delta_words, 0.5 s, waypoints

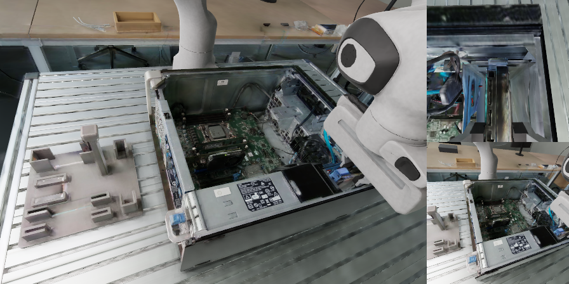R 327 310 239, 20 98 7, 32 0 -95, 21. Camera 478, 12 74 66, 99 -16 0

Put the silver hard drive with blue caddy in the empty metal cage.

R left 6 up 45 away 2 tipright 1 open 15
